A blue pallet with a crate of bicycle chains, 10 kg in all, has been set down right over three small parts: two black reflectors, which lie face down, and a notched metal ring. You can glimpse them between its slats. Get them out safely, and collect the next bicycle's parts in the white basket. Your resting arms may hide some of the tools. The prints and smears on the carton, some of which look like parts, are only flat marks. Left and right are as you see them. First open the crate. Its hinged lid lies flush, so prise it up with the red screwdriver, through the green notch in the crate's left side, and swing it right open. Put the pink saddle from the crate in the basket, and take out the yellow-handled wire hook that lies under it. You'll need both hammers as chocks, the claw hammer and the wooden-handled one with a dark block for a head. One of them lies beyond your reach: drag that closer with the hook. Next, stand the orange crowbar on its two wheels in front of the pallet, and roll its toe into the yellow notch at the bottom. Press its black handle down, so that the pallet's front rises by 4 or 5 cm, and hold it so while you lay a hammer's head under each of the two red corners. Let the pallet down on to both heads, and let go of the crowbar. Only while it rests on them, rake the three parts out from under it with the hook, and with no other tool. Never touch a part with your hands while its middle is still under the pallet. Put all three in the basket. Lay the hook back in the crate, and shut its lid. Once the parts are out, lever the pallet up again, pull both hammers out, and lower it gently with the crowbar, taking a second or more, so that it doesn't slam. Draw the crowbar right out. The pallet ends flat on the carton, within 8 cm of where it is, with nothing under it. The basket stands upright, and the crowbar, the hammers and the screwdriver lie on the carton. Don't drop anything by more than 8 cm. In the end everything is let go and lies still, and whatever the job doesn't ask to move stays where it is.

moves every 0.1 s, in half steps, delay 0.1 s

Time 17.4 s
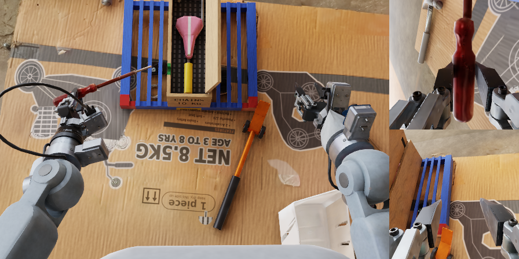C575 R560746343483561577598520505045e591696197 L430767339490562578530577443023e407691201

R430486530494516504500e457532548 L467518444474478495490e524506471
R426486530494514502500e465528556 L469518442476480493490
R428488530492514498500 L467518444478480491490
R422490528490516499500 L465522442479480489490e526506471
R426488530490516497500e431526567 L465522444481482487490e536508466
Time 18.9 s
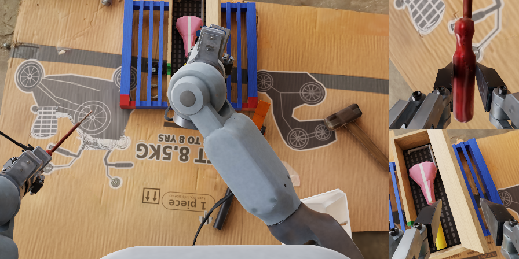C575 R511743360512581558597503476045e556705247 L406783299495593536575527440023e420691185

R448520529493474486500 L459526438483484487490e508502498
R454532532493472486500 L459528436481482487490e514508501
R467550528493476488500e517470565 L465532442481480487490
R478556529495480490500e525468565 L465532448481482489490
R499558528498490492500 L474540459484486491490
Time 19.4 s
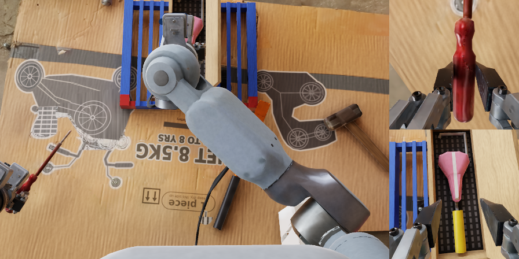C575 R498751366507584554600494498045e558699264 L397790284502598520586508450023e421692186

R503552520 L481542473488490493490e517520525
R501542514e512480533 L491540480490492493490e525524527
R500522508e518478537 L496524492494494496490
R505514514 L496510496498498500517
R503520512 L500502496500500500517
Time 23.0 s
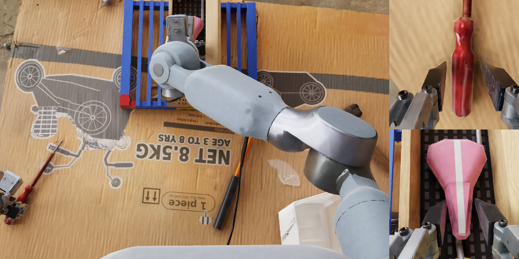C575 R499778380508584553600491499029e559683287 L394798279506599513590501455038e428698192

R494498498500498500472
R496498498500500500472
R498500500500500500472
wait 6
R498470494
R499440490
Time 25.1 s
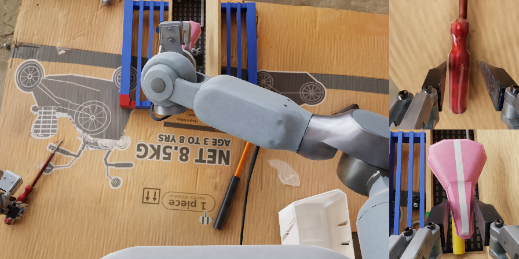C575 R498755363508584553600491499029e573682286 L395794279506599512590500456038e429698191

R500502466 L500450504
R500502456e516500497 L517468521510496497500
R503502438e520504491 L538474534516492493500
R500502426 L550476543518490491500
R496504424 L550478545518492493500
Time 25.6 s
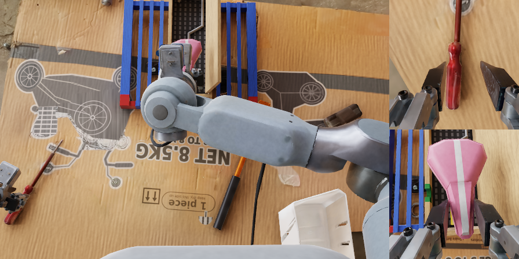C575 R498756351508584554600491499029e577684283 L400784284509597521591500459038e432698189

R500506422 L549480551518492493500
R502506422 L551478553518492491500
R504506422493500510490 L549478553518492491500e536508504
R506504422489500517490 L549480551518492493500e534504500
R518502427487500519490 L552482547516492493500
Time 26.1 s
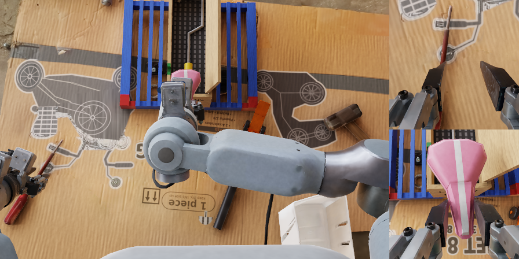C575 R498757333505586551600495499029e583688276 L413779297514592537594499466038e443700189

R522498429487500519490 L556482547516492491500
R533496434487504515490 L553478553518492493500
R539496438487506513490 L553478553518492493500e524500497
R545494444487508511490 L555478551518492491500e512496491
R553494449486510507490 L552484541516494493500
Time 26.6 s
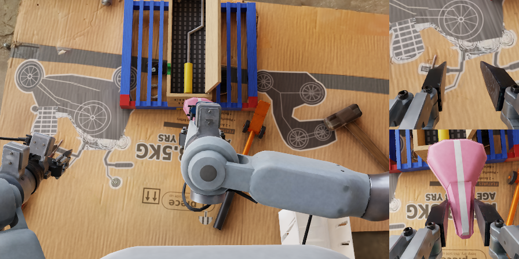C575 R507756315494591540599509494029e600686266 L427773311517583554597497475038e453701190

R554492455486510505490 L554486543516494493500
R558490459488512503490e553470481 L556482547516492493500e506496492
R562490461488516501490e551468487 L558482545518494493500e493494486
R562490463488516499490 L560488537516496493500
R562490465488516499490 L560490533514494491500
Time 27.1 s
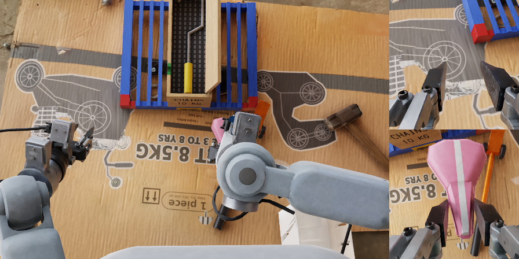C575 R522755304496595530598510481029e613680260 L440769323517572567598494481038e455700188

R562492461488516497490 L564488535516492491500e495494488
R562492461488516497490 L566492531508494496500e490498493
R560492461488516499490e547456486 L569496526500496500500
R564490461488516499490e551448487 L572486534498496502500
R564488465490514499490 L572482536498496502500e497510522
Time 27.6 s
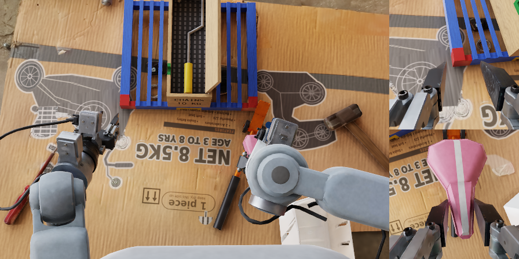C575 R536753295500598520594507467029e622673255 L454767330515568572599492487038e456700188

R560490463492514502490 L574482534498496500500e491510524
R560494459492516504490 L573486530498496502500
R558496453490516503490 L575484530500498502500
R556496453490514501490e544436468 L577486528498496500500e496512534
R553496449492514502490e540436470 L575488526496496502500e492514540
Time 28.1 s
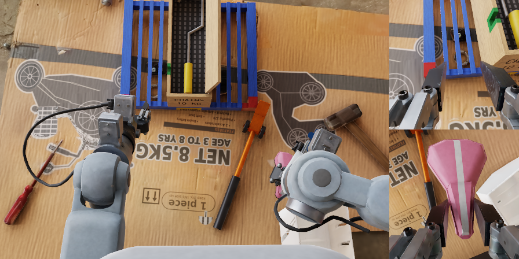C575 R553752284500599510588505453029e635659245 L473765337509571570600493494038e456703195

R553496449492516502490 L577488528498498504500
R549500440490516501490 L577488528498496502500
R547502440492516502490 L577490526498496500500e497514552
R528502461494510500490 L547490520e482510539
R524502461494510500490 L539492518500500502500
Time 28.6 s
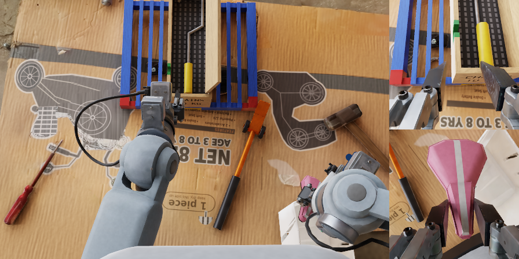C575 R563752273499600505581503442029e642646238 L488763342506573568600494498038e456706204

R520504459496512500490 L537496518498496504500
R528504455494512498490 L549492521e502508544
R514502471496506500490 L529494516e484506533
R513500477 L511506515
R511500477498502502490 L505514514
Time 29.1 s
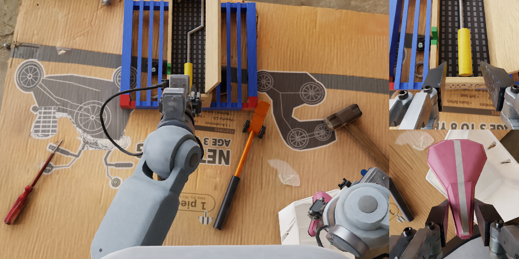C575 R568752266500600502577502436029e644640234 L496763345504574567600496499038e454707212

R513502475 L505516512e474502529
R511502479498502500490 L505512512e466502532
R509502478498502500490 L501508514
R509500480498504500490 L505508510
R509500482 L503508510500498500500e475500527
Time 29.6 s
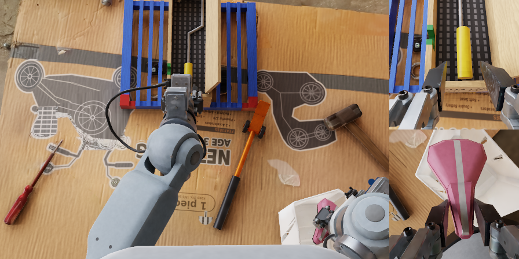C575 R570753262499600502575502434029e645636232 L497767347504574567600496499038e449707217

R509502482 L503508510e466500534
R507500486 L501500514
R505500490 L504498506
R500500496 L502496504
R500500496 L502494506
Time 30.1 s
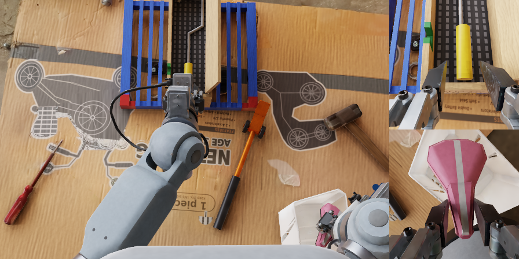C575 R571753260499600501575501433029e645634231 L497769348503574567600496500038e445707221

R500500496 L502494506
R500500496 L502494506
R500500496 L502496504
L502498502
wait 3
R502528500 L501518516
R504558500498502500490 L502536532
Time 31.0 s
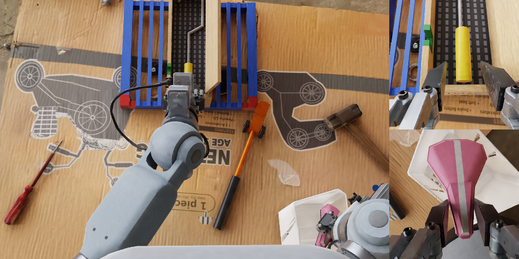C575 R571755260499600501575501434029e645636232 L498770349503574567600495500038e445707224

R504576498 L500546538e483496555
R506576500 L500550536502500502500e477494561
R506576498 L495530524502500504463
R506576498 L498516504498500502463
R506546498 L500502498500500500475e473494521
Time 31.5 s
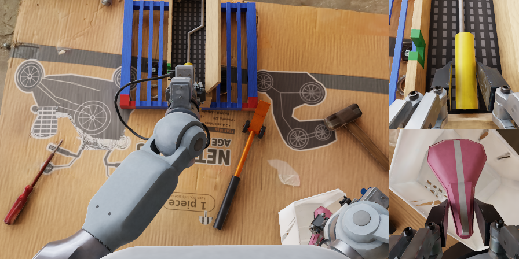C575 R572773260499600500574501433029e642646233 L498778356503573568600496500020e443707233

R504540498 L500502498500500500481e465492526
R502544502 L496500500500502502481
R502546498 L498500500500502502481
R504528500e492522492
R502524500500502498490e492520492 Le469490526
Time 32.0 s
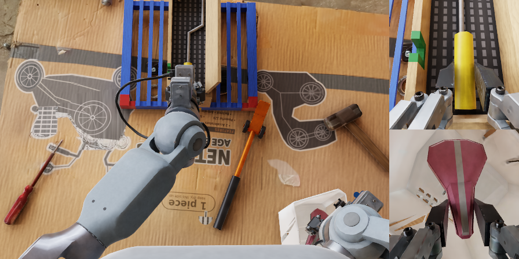C575 R573782259499600500574500433029e640652234 L498778356503573568600496500020e439706236

R500524502 Le464488532
R500524502
R502520502
R500518500
R500516500 Le477490525
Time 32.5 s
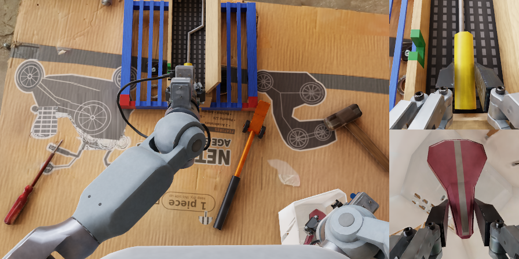C575 R573787260500600500573500432029e639656233 L498778356503573568600496500020e436705238

R500516500 Le475490527
R500516502
R500512500
R500506500500500500518
R500502500500500500518
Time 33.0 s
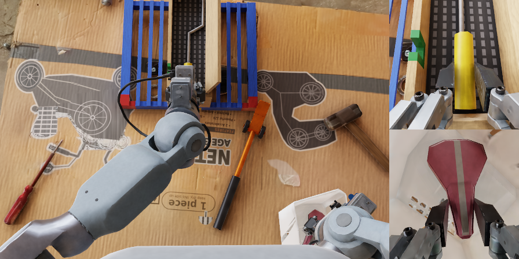C575 R573789260500600500573500432030e638658234 L498778356503573568600496500020e434704241

R500502500500500500516
R500502500500500500505
hold
hold
hold
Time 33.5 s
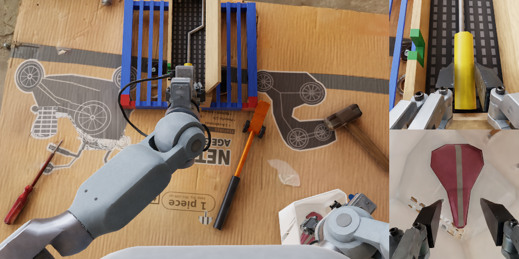C575 R573790259500600500573500432046e639655233 L498778356503573568600496500020e432703241

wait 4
R500452500 L498454498
R500406500 L498410496
R496380508 L486394505
R491378510 L470412506
R481402519504498500491 L447448509502498496490e441478509
R470424531508498496491 L449472509500498494490e437474511
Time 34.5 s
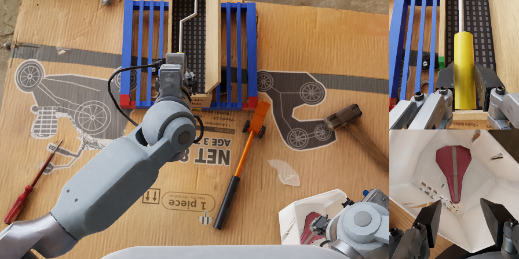C575 R573765259502600500573499432044e643646233 L491760356503574568600495501020e426701240

R473452527508498498493 L461486510
R460476534510496497500 L463488512503496490490
R456490546512496491500 L449492513501494484490
R437496549514494493500 L427500516501492484490e444474489
R443502549514494493500e459586524 L433500519501492484490e448474491
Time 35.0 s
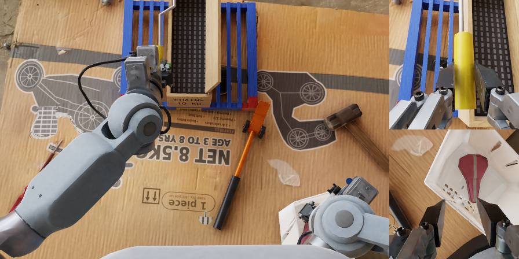C575 R565759268507599509575500434037e640653236 L480758359507573568599487504020e415697240

R448508545514494495500e457576522 L435506525501492486490
R450512545514494497500 L438508531501492484490
R452512544512492497500 L436518531499492484490
R450512547514490497500 L436520533499490486490
R452512548514490497500 L438520535499490486490
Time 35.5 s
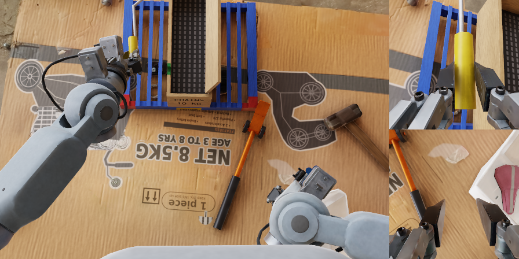C575 R551761280510597523580505440037e629670243 L465760366514571569596472510020e406692239

R452514546514490497500 L442518539499492484490
R455518550514490495500 L438518541501492484490
R457524548514490493500 L436520541501490484490
R463530550514490493500 L438522539499490484490
R468536546512490491500 L438520541499490486490
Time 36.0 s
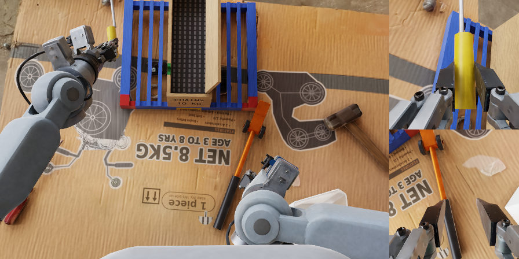C575 R538767293511592538586510450037e616682250 L450765376520569570588457517020e405690242

R478544547513490489500 L442524539501492486490
R484550545511490489500 L446530537501492484490
R494556542511492487500 L452544532499490484490
R498558540513492485500 L458552530499490484490
R500558532511492485500e460528494 L471556521499492488490
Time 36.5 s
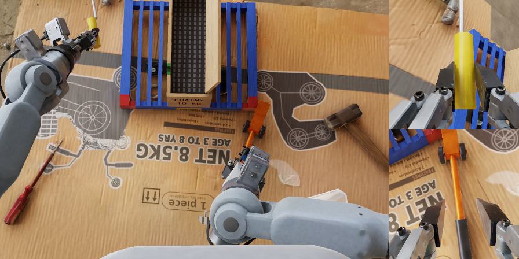C575 R533777303516586548590507458037e607689253 L439772385525566571581446522020e406690247

R505550526507494486500e467526488 L477552511498494492490
R505542516505496490500 L490544507
R505524510502498494500 L494528504
R506520506502498496500 L500510502
R504520508
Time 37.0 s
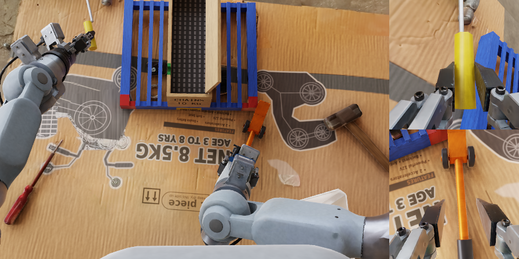C575 R533787309521582554593501462037e600693252 L435782387525565572577442525020e411691253

R504522506500500496500 L506498502
R504518506e489510485 L506498500
R502514504502500498500e493510482 L506500500
R506516502 L504500500
R504516504500500498500
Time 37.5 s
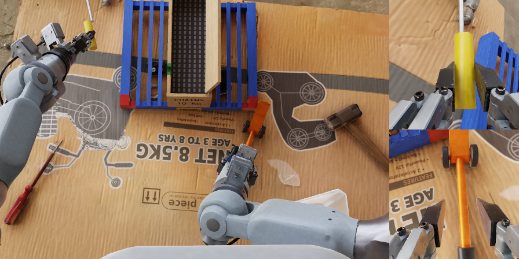C575 R533791310522581555593500463037e597695251 L435782387526565572577442525020e411691253

R504512506
R502506504
R502502504
hold
hold
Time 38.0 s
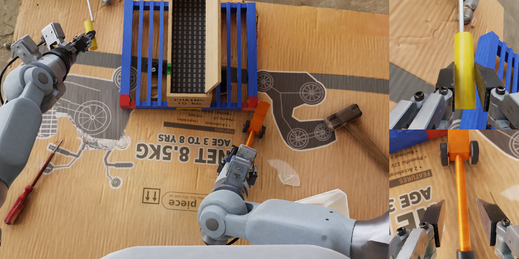C575 R534794311522581555593499463037e596696250 L435782387526565572577442525020e412691254

hold
L502522500498500498490
L504542498
L502556496496500498490
L500556496
L505534482
L514518463
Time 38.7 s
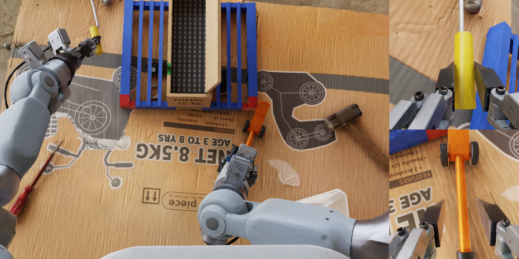C575 R534794311522581555593499463037e596696251 L437790387528564571576440525020e416692257

L513510441
L506506430
L498506424
L496506422
L496504426
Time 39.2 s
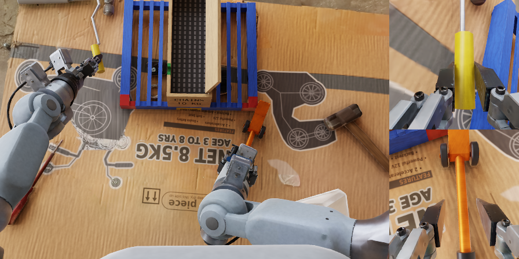C575 R534794311522581555593499463037e596696251 L438792373527565571576441525020e411694244

L497504438e487504439
L499504450e494504452
L500504470
L497504474
L495502474
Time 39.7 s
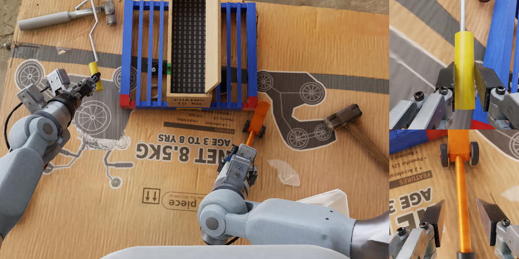C575 R534794311522581555593499463037e596696251 L438792362527565571576441525020e408694233

L495504472
L497504476
L497504478
L497504480
L497504480
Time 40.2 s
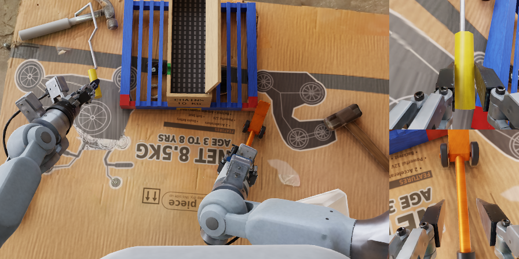C575 R534794311522581555593499463037e596696251 L437792357527565571576441525020e406694229

L497504480
L497504486
L496504492
L496504494
L496504494
